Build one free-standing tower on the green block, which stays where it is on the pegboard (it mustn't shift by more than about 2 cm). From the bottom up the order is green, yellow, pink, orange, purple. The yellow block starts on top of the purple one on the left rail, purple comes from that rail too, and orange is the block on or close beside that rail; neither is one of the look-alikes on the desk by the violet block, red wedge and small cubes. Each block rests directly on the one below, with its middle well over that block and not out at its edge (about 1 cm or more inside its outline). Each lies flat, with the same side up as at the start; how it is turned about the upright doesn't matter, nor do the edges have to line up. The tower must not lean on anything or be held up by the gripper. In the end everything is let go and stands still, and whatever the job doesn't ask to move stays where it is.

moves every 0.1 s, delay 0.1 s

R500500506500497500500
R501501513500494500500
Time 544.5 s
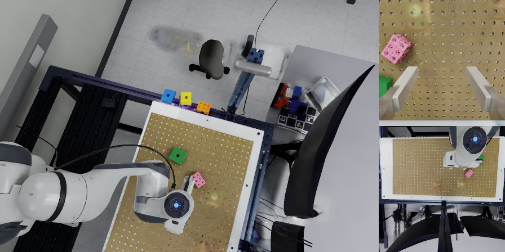C572 R495779257505600502470503405080e397646261

R501501532500486500500
R501502549499479500500
R501503569499471500500
R502504581498465500500
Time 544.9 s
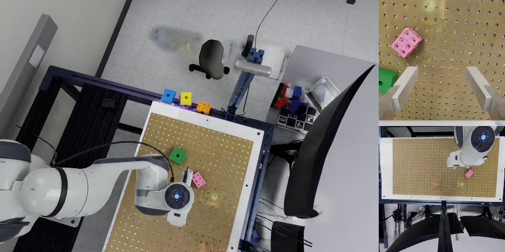C572 R495779266504600503482503402080e398646263

R503505587498459500500
R504505589498455500500
R505506588498452501500
R506506587498449501500
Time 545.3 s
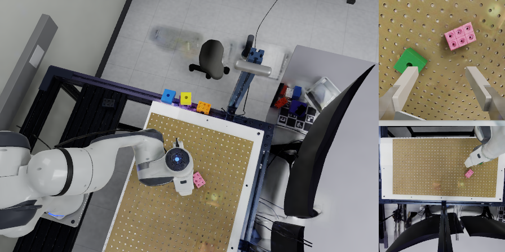C572 R495780293504600503523502403080e400647268

R506506586497448501500
R507506587497448501500
R507506588497449502500
R507506589497450502500
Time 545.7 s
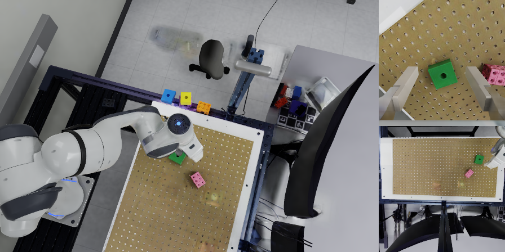C572 R495781321503600503569500428080e406651274

R508506589498453502500
R509507590498456501500
R509507588498462501500
R509507587498466501500
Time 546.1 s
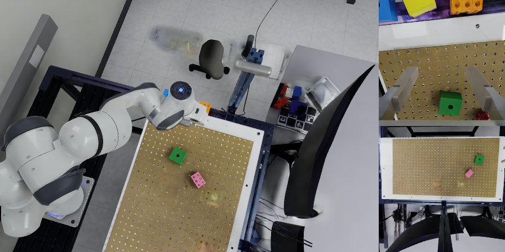C572 R494782348501600502595499468080e414658282

R509507576498474501500
R509506566498481501500
R509505547499488501500
R508503532499493501500
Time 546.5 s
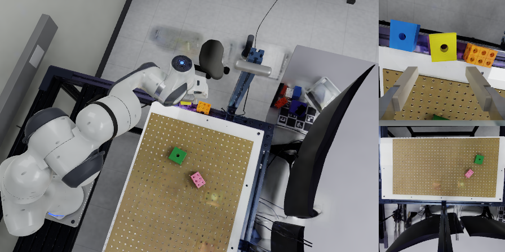C572 R494784371501600501600499492080e421667291

R508501517499496501500
R506499507499497501500
R505498502
R503498501
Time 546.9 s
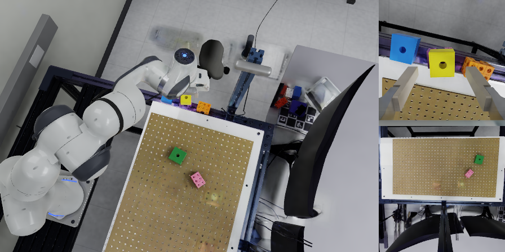C572 R496785377500600501600500495080e423672295

R501498500
hold
hold
hold
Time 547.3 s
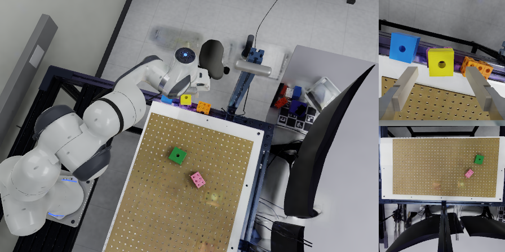C572 R496784377500600500600500496080e423672295

hold
hold
hold
hold
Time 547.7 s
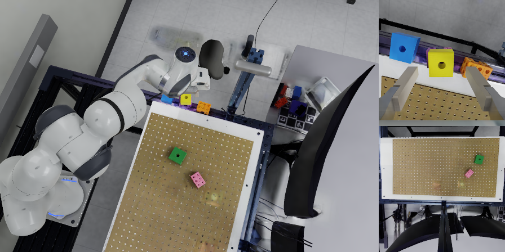C572 R496784377500600500600500497080e424673295

hold
hold
hold
hold
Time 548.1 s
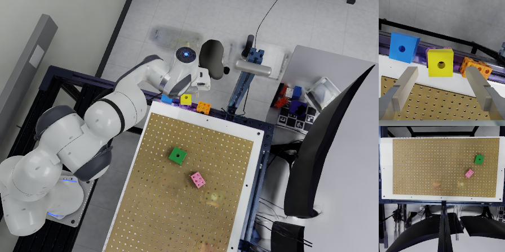C572 R497784377499600500600501497080e424673295

hold
R501505501
R503511503
R503518504
R504524505
R503528505
R502529505
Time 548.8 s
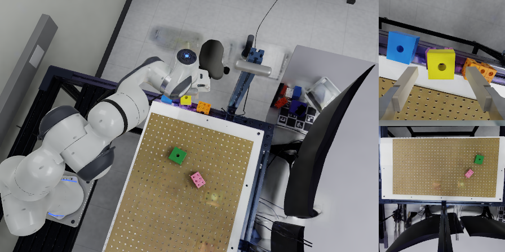C572 R496789377498600499600502498080e425675295

R500525503
R498520501
R500511500500502497500
R500505500500502497500
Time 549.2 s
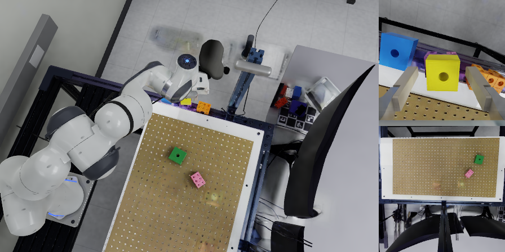C572 R496796377497600500600503499080e428679296

R500502499499502497500
R500501499499502497500
R500501499499502497500
R500501500499502497460
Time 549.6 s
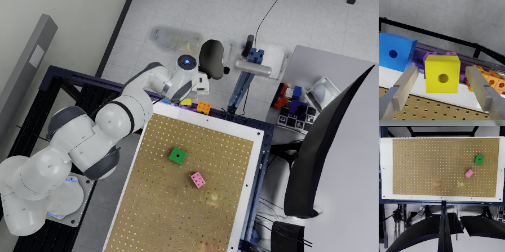C572 R496797377498600500600502499080e428679296

R499500499499502498460
R498499499500502498460
R499498498500501499460
R499498497500501500460
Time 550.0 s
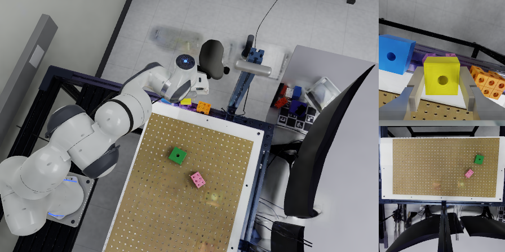C572 R496798378500600500600500498049e427679297

R499498497500500500460
R497493496
R495488496
R496477497
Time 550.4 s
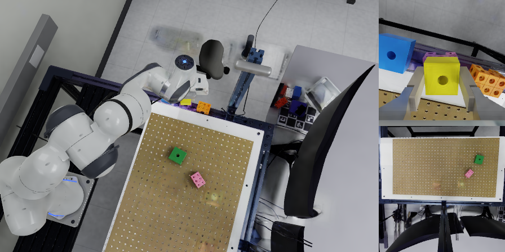C572 R496797377500600500600500497049e427678297

R497467498
R499468500
R500472501
R497483502501501503490
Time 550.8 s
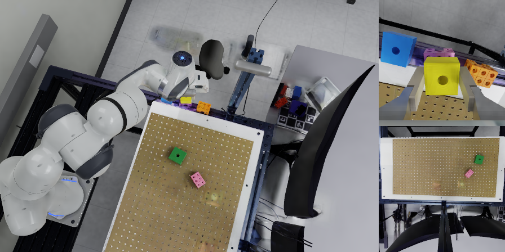C572 R496790377503600499600497498049e424674296

R496492503501501504490
R495497503501501505490
R495499504501501505490
R495498504502501504490
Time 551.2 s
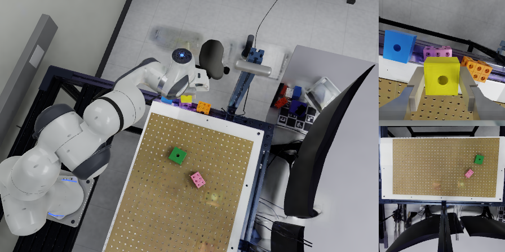C572 R497787376504600498600496498049e423672295

R496498505502501504490
R497498505502501504490
R499498503501500503490
R501499502
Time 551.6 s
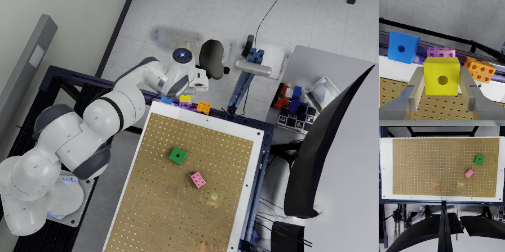C572 R495787377501600499600499496049e423672295

R502501502
R502503502
R502504502
R501504502
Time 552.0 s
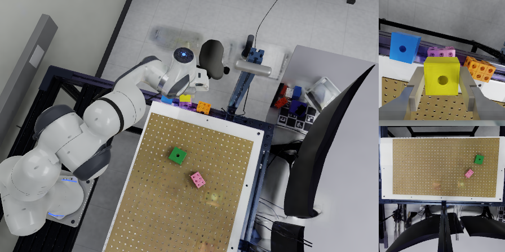C572 R495786377500600499600500496049e424673295

R501503502
R501501501
hold
hold
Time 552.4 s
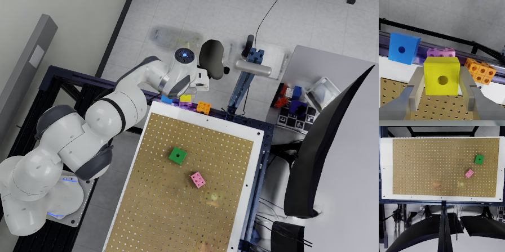C572 R496787377500600500600500497049e424673295

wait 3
R498499493
R497499487
R494498468
R491497451
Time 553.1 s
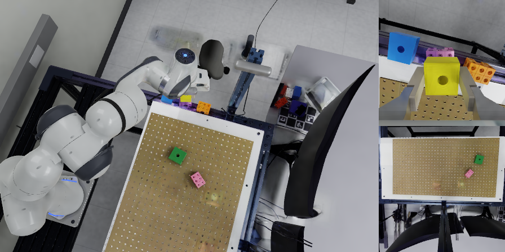C572 R496787376499600500600501497049e424673294

R487494428
R482491412
R478489401
R475488397
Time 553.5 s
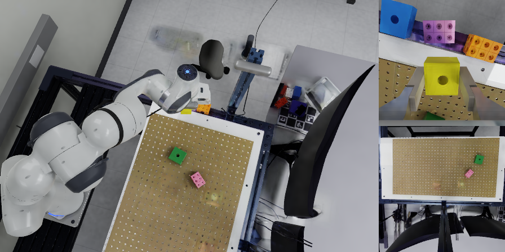C572 R496788359498600500600502497049e422667286

R473488398
R473490400
R476495411500501497490
R479501422500501497490
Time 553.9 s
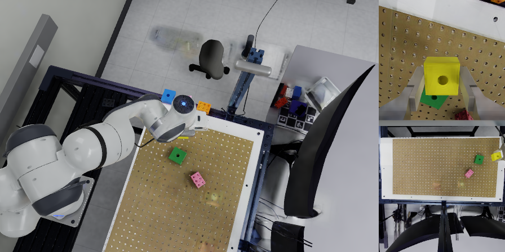C572 R492787330497600500600503497049e414656274

R483508442500500497490
R486514458
R489516476
R491516486500500497490
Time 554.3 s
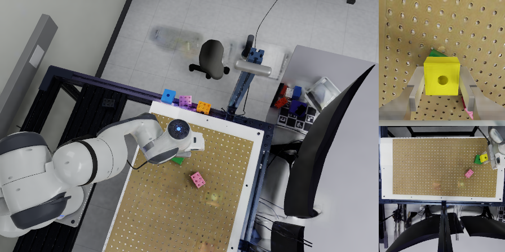C572 R489790313497600500600503497049e410652269

R494513492499500497490
R496512494499500497490
R498511495499500497490
R499509495499500497490
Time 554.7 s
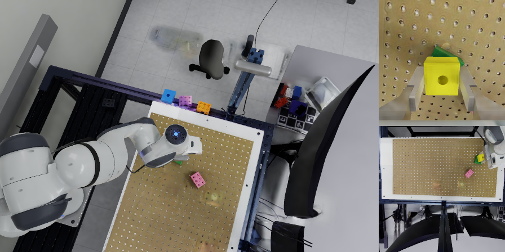C572 R487794311497600501600503497049e411653268

R499507495498499497490
R500504495498499497490
R500503495498499496490
R501502495498499496490
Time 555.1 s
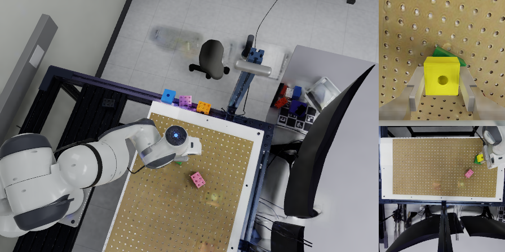C572 R486795311497600502600503497049e411653268

R500502495498500496490
R499501496498500497490
R498500498
R499498499
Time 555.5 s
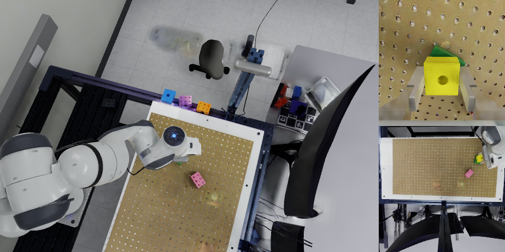C572 R487796310499600501600501498049e412653268

R499497499
R500496499
R500496498
R500496498
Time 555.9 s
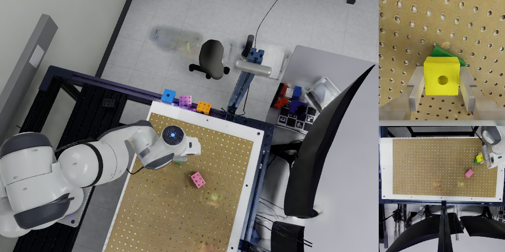C572 R487796310500600500600500497049e411653269

R499497498
R498498499
R498499499
hold
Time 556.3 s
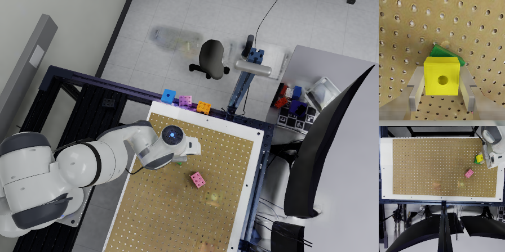C572 R487796310501600500600499497049e411653269

hold
hold
hold
R500501500500500501532
R500501500500500501532
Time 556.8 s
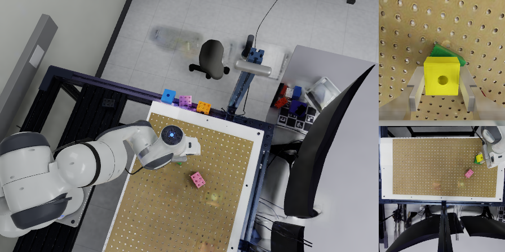C572 R486796310501600500600499497054e410653269

R500501500500500501525
R500501500500500501506
hold
hold
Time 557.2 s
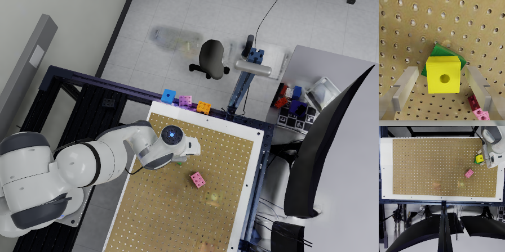C572 R486796309500600500600500497079e410653269

hold
R498494500
R496487499
R497471498
R497456498
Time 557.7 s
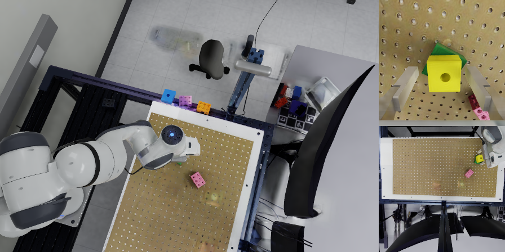C572 R486795309500600499600500497079e409652269

R508456489501491500500
R518461480502481500500
R528480469502467500500
R534498463503457501500
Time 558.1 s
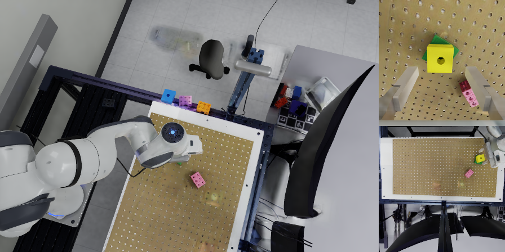C572 R490782304501600497599499512079e403648267

R534512463503458502500
R533520465503462502500
R527521475503474502500
R522519484502484502500
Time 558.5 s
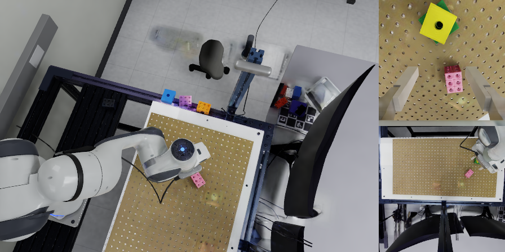C572 R497782292501600498589500545079e405649263

R515514495502492501500
R511509501502495500500
R507506503501496500500
R506504502501496500500
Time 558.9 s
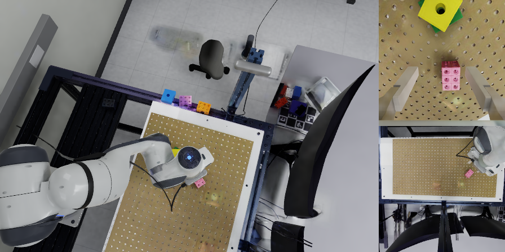C572 R500785289500600499586501551079e409652261

R506504502501497500500
R505505503501497500500
R505505502
R504505502
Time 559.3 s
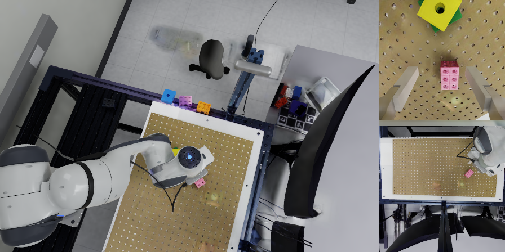C572 R501785289500600499585500553079e409652261

R503504501
R502502500
hold
hold
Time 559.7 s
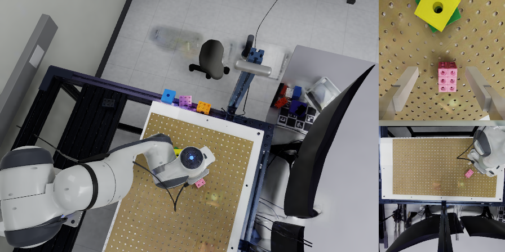C572 R502787289500600500584500554079e411653260

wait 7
R504499496
R509500492
R521503484
R531507478
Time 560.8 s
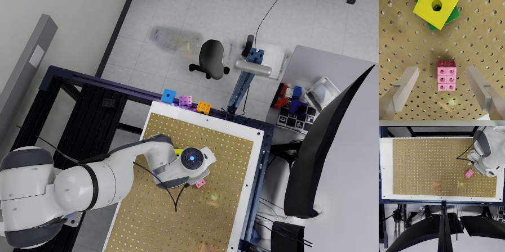C572 R503786288500600500584500554079e412654259

R530517480
R525527485
R515534493
R509536499
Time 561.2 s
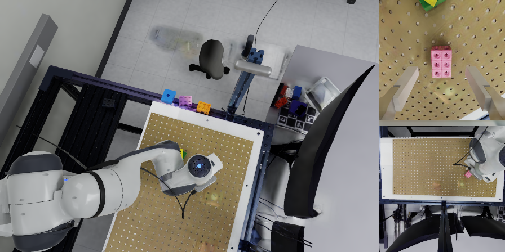C572 R510789282502600499584499554079e416657257

R505535501
R502533502
R499528502
R496523502
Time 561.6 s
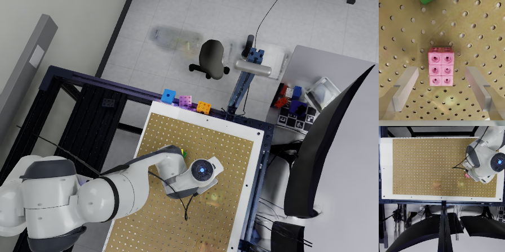C572 R510798282500600500584500555079e421661255

R497516502
R498510502
R498506501
R498505501
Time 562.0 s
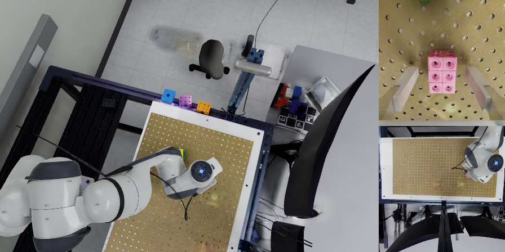C572 R510801282500600501583499556079e423663255

R498505501
R498505501
R499504501
R499503500
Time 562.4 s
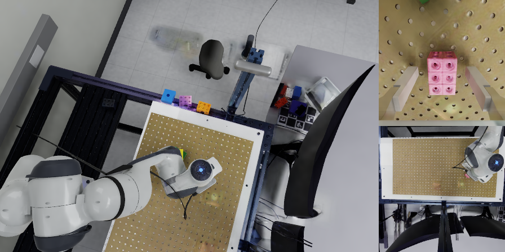C572 R509802282500600500584500554079e423663256

hold
hold
hold
hold
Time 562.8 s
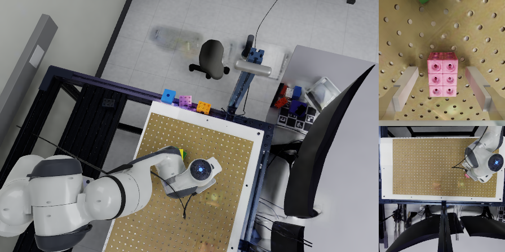C572 R509803282500600499584500554079e423663257

hold
R500499500501500500460
R500499500501500500460
R500499500501500500460
R500499500501500500460
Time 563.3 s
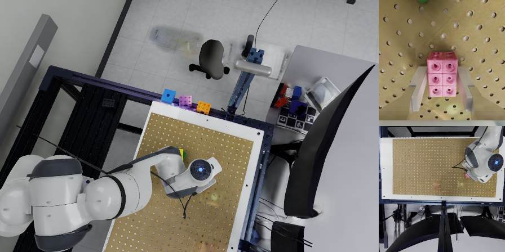C572 R509803282500600500584500554043e423663257

R500499500500500500461
R500500500500500500461
R500500501500500500461
R496493500
R493487500
R494473500
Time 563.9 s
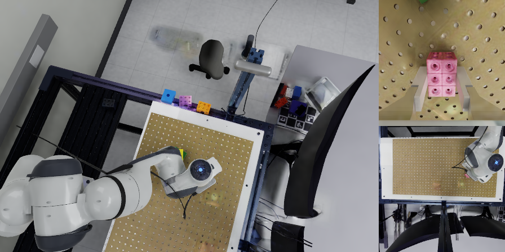C572 R509803282500600500584500554040e423663256

R494459499
R496456499
R497459499
R495471500
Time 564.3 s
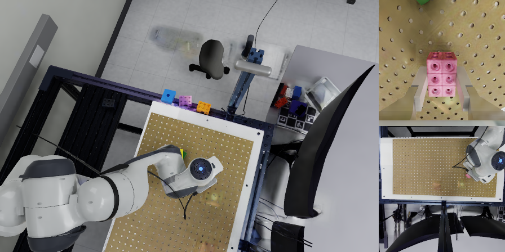C572 R511795282502600499585499553040e420660256

R493483501501499503490
R492491502502498503490
R492494501502498503490
R493494501501499502490
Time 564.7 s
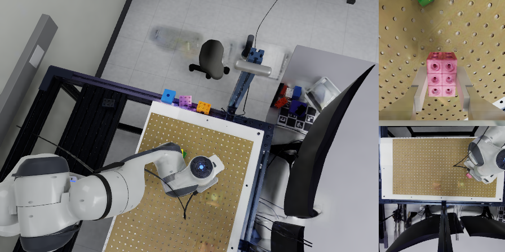C572 R511791282502600499585499553040e418658257

R494494502
R495494502
R496494501
R497495500
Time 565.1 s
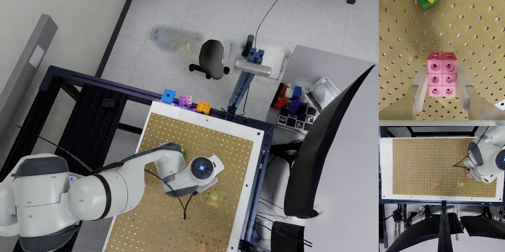C572 R510791282500600500584500554040e417658257

R498497499
hold
hold
hold
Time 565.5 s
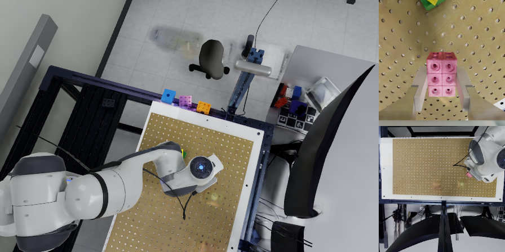C572 R509789282500600500584500554040e416657257

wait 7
R498496503
R495491505
R492488509500502500490
R489485512500504500490
R485484514500512500490
